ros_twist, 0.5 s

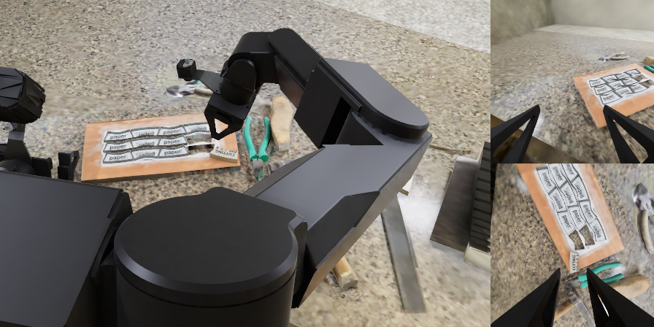R 538 -80 93, 3 32 -95, 99 -12 -1, 41. L 442 213 68, 93 -2 -36, -2 -100 2, 99. Camera -195 -264 803, 67 13 -73, 19 -98 0

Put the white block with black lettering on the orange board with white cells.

right_twist: {linear: {x: 0.000, y: 0.000, z: 0.000}, angular: {x: 0.00, y: 0.00, z: 0.00}}
right_gripper: {position: 0.042}
left_twist: {linear: {x: 0.000, y: 0.000, z: 0.000}, angular: {x: 0.00, y: 0.00, z: 0.00}}
left_gripper: {position: 0.099}
